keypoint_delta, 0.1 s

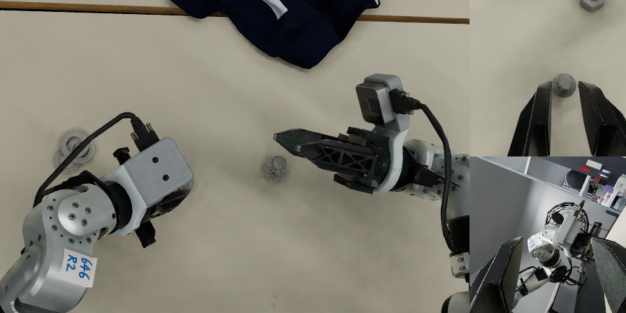R 59 526 81, -91 -37 16, -31 90 31, 52. L -70 628 51, 52 81 28, 50 -2 -86, 19. Camera 683, 0 99 13, 100 0 0

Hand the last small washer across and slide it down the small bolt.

R500500500501496499499504502 L502511499491500516510499484
